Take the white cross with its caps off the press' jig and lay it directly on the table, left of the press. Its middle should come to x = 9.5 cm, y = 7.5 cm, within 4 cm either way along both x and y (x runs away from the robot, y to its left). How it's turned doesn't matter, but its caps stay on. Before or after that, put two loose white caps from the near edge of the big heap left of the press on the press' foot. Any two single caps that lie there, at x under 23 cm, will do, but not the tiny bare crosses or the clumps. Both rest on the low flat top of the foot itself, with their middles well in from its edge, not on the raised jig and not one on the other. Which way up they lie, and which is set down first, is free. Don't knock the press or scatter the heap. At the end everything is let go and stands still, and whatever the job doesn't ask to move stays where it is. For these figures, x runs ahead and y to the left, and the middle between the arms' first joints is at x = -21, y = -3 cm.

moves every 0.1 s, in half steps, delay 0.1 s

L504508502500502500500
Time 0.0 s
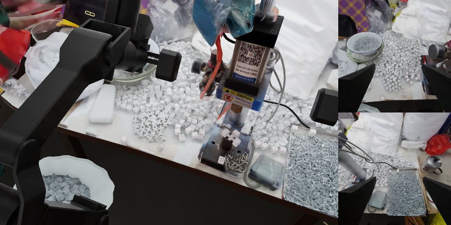C550 R594605342528564571593499464086 L490608383530565570592498462087

L512532509498508501500
L525564513497516502500
L536596515497524502500
L539618508497530502500
L540632497497534502500
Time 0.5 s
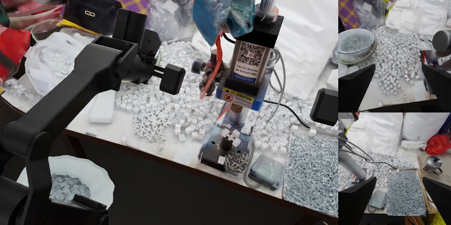C550 R594605342528564571593499464086 L495622385537567565587499451087

L537640479498536501500
L531640464498536501500
L523630450500536500500
L518610444500532500500
L509590443500526500500
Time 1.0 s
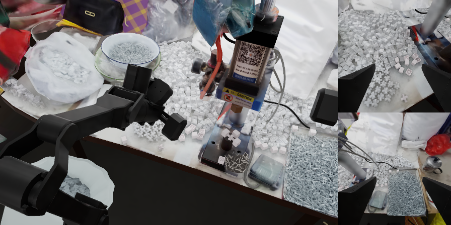C550 R594605342528564571593499464086 L503656377554568549568498427087

L505566451500520497500
L503538468500514497500
L502514489
hold
hold
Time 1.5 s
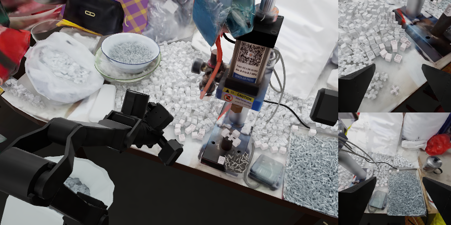C550 R594605342528564571593499464086 L504667368561567542558498419087

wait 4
L504504502500500500460
L511512504500502500460
L512512509500504500460
L513512508500504500478
L510510507
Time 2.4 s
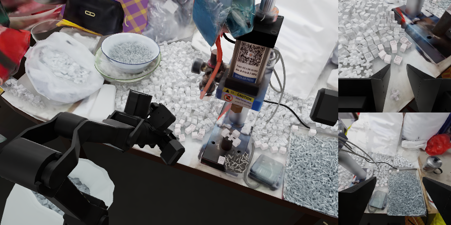C550 R594605342528564571593499464086 L506669370562567541557497418029

L512510506
L512510509501502502500
L512510506
L506508505
L505508504
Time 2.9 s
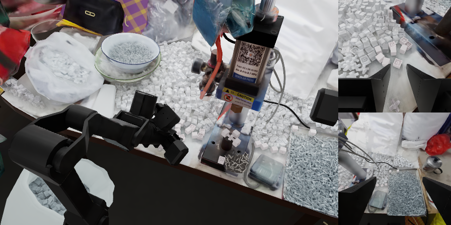C550 R594605342528564571593499464086 L508672371562567540555498417029

L506506505
L506508505
L506508505
L506506505
L506506505
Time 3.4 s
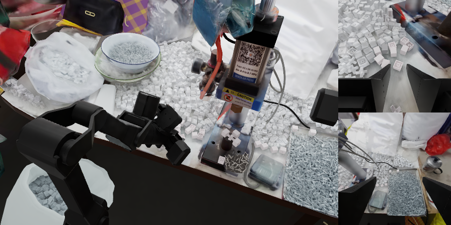C550 R594605342528564571593499464086 L510673372562567540555498417029

L505506504
L506504501
L506504498
L507504500
L506506498
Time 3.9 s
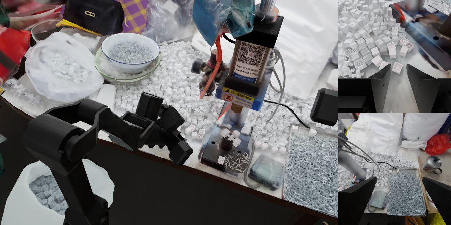C550 R594605342528564571593499464086 L512675372562567540555498417029

L508506497
L508506497
L506506498
L503504500500502500480
L500502500500502500480
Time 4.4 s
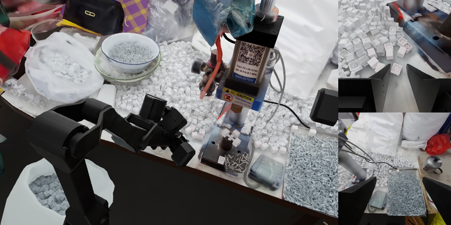C550 R594605342528564571593499464086 L513676372562567540555498417023

L500500500499500498492
L500500500500500500494
L500500500500500500494
L500500500500500500494
L500500500500500500504
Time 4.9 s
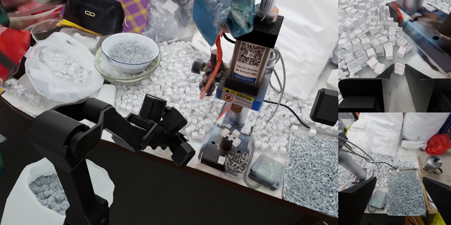C550 R594605342528564571593499464086 L513676372563567540555498416016

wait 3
L502482499500500500506
L506466495
L522460486500496500500
L536462478
L541464471500494500500
L542464473500494500500
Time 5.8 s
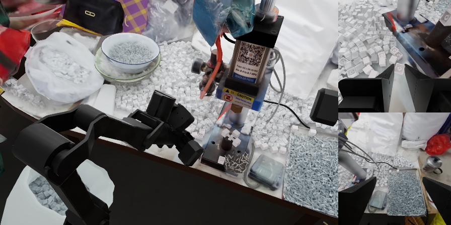C550 R594605342528564571593499464086 L519667368562567541556498417016

L535478476500494500500
L527494482500494500500
L520502487
L516502488
L514500489500496500500
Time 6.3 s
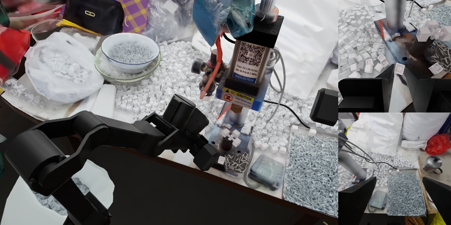C550 R594605342528564571593499464086 L526665363560567543560499420016

L516502488
L516502491
L509500496
L509498496500498500500
L511498494
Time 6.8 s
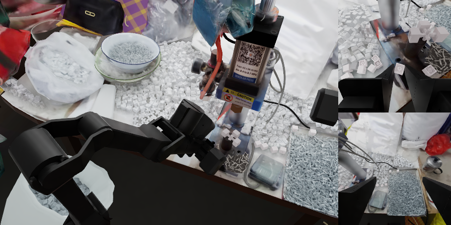C550 R594605342528564571593499464086 L529665361559567544560499420016

L510500493500498500500
L508502494
L508500494502498499500
L506500495
L508498497
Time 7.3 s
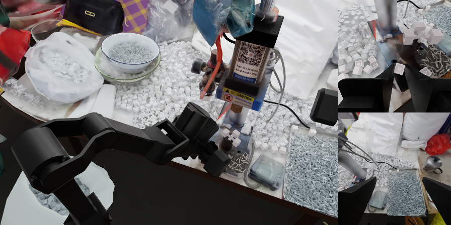C550 R594605342528564571593499464086 L531665360559567545562499421016

L504500499500498500500
L506502498
L506504498
L505504496
L506504495
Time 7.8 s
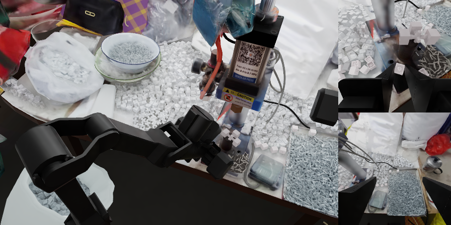C550 R594605342528564571593499464086 L533666359558567546562499422016

L503504498
L503506498
L503506498
L502506499
L500504500
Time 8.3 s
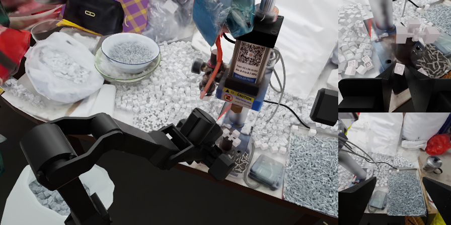C550 R594605342528564571593499464086 L534667358558567546562499422016

hold
hold
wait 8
L501498502500500500514
L500500500500500500514
L498488497500500500508
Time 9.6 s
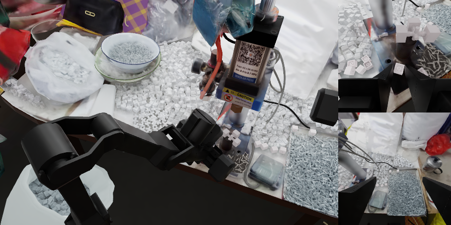C550 R594605342528564571593499464086 L534668358558567546562499422026

L494478495
L484466495507496492500
L476458495514492485500
L482474496509494488500
L494492499
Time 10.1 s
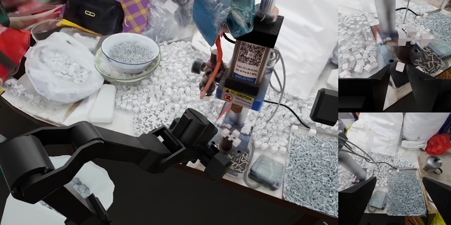C550 R594605342528564571593499464086 L530661357560562551565499424029

hold
hold
hold
L493502508
L475512524499500506500
L451522545497502510500
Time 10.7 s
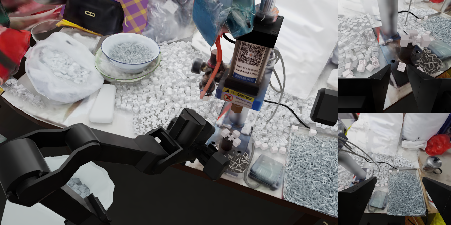C550 R594605342528564571593499464086 L529661358560561551565499424029

L431526557496504511500
L416528561493506508500
L409526556494506505500
L415518544496504501500
L430510533
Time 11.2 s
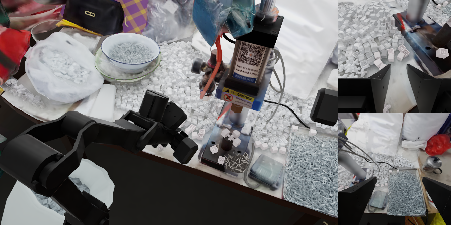C550 R594605342528564571593499464086 L508668372558567546563499422029

L454506519
L482502509
hold
hold
hold
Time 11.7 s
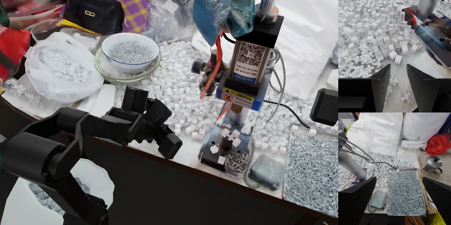C550 R594605342528564571593499464086 L502669375559567545562498422029

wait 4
L505506504500502500494
L510512507499504498494
L510512507500506500500
L510510507
L510510507
L508510507
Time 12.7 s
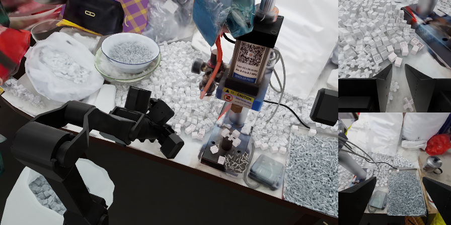C550 R594605342528564571593499464086 L505671376560567544560498420023

L508506507
L506508505
L506506505
L506506505
L505506504
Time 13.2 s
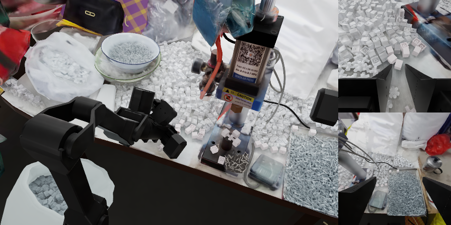C550 R594605342528564571593499464086 L506673378560567544560498420023

L504506502
L506504501
L507504500
L509504498
L506506498
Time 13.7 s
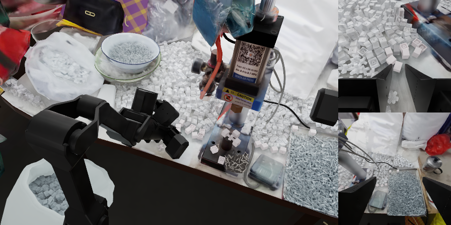C550 R594605342528564571593499464086 L508675378560567544560499420023

L507506500
L508506497
L507504500
L504502499500502500485
L500502500500502500485
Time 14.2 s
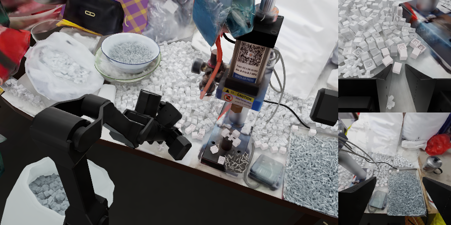C550 R594605342528564571593499464086 L510676378560567544560498420018

L500500500500502500495
hold
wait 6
L503482498500500500495
L505466494500500500495
L517458482500498500495
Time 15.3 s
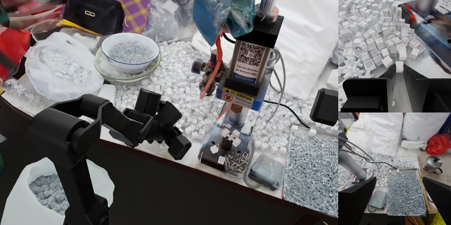C550 R594605342528564571593499464086 L510674377560567543559498419010

L529462468500498500506
L534466459
L531466459
L527478467500498500500
L522494473
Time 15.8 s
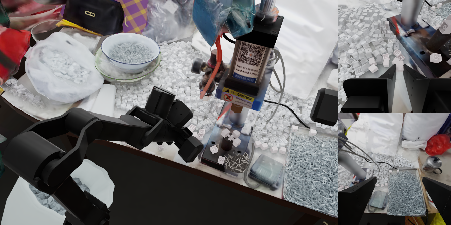C550 R594605342528564571593499464086 L517665369560567544560499420009

L518502477
L511502484
L512500486500498500500
L517500482
L520500477
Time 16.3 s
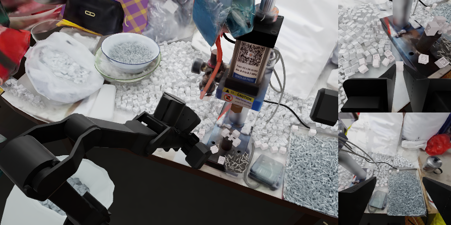C550 R594605342528564571593499464086 L521665364559568544561499421009

L512500483
L510500487
L514500485502498499500
L515500484
L514500485
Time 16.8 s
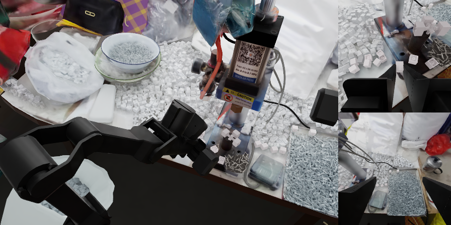C550 R594605342528564571593499464086 L525665360559567545561499421009

L507498490
L507500490
L509500488
L509500488500498500500
L508498491
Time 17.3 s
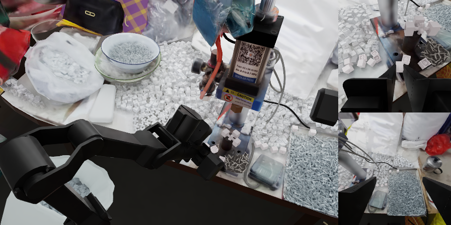C550 R594605342528564571593499464086 L527665357559567545562499421010

L507500492
L507500492
L507500492
L507500492
L504502495
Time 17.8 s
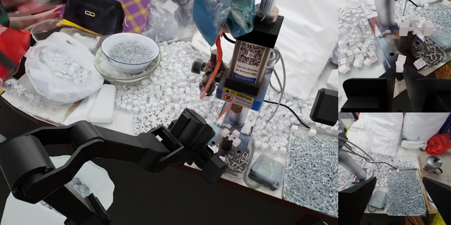C550 R594605342528564571593499464086 L528665355558567546562499422010

L504502495
L504504495
L504506495
L505506494
L501506494
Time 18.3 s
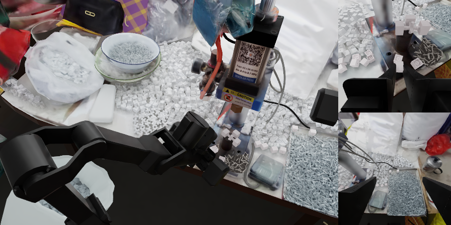C550 R594605342528564571593499464086 L530666354558567546562500422010

L500504497
L500508497
L503508498
L503504498
hold
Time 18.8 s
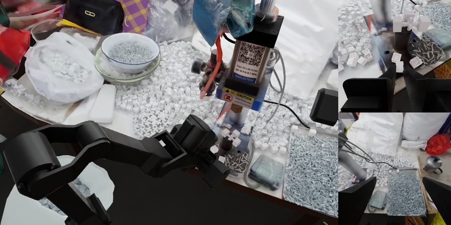C550 R594605342528564571593499464086 L530667354558567546562500422010

hold
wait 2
L500498500499500498516
L500498500499498498516
L502482499502500499512
L502466499
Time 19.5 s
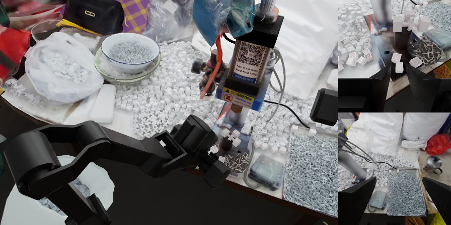C550 R594605342528564571593499464086 L530667353558567546563499422027

L517456502512500486521
L529456505521498474521
L536458508525496466530
L538456511525496466517
L524474505514500482510
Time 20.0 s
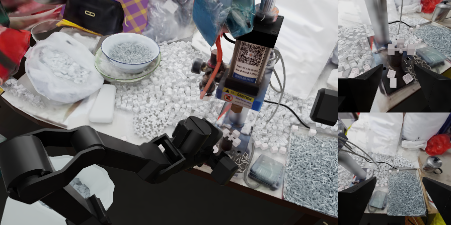C550 R594605342528564571593499464086 L537657355568549555563499423064

L507492500505500494500
hold
hold
hold
hold
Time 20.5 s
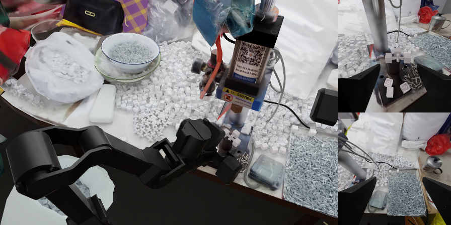C550 R594605342528564571593499464086 L539654355570542557563499423069

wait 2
L505500504
L509500508
L512500509
L510500507
L508500507
L508500507
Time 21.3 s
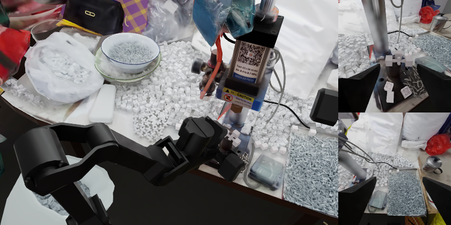C550 R594605342528564571593499464086 L541655357570542558564499423069

L508500507
L508500507
L508498507
L508500507
L506498505
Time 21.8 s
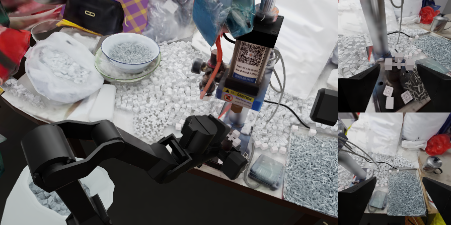C550 R594605342528564571593499464086 L542655359570542558564499423069

L506500505
L508500504
L508500504
L508500507
L508500507
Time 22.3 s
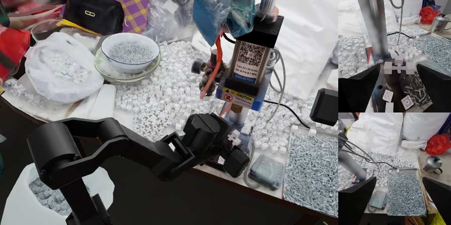C550 R594605342528564571593499464086 L544655360570542558564499423069

L505498504500500500477
L503498500500500500477
L500500500501502502490
hold
hold
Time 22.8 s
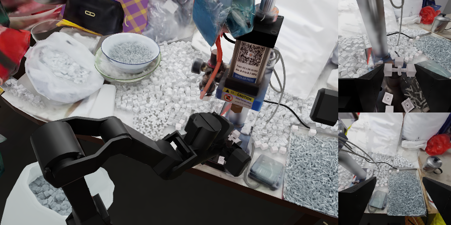C550 R594605342528564571593499464086 L544655360570542557564499423050

hold
L500500500500500500506
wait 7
L496490498
L489480496
L481488494
L474500499
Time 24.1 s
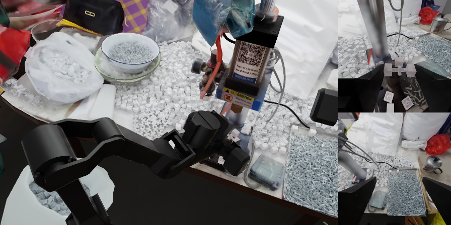C550 R594605342528564571593499464086 L543653360570543557563499423050

L472504499
L472502499
L480500500
L480502500
L474504499
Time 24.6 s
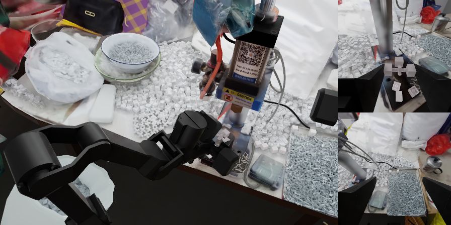C550 R594605342528564571593499464086 L536653360570543557564499423050

L470504497500498500500
L472504499
L472504499
L478502501
L480506500
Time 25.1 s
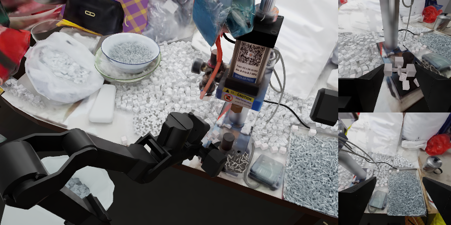C550 R594605342528564571593499464086 L530654359569543558565499424050

L476510501
L473512501
L474510499
L473512498500498500500
L483508500
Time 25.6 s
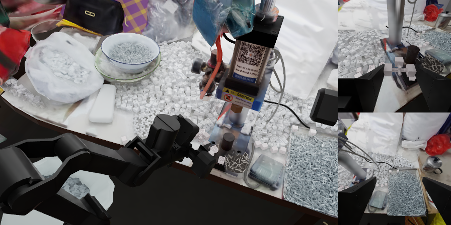C550 R594605342528564571593499464086 L523657359569543558565499424050

L486514501
L486520498
L483524498
L483524500
L487520500
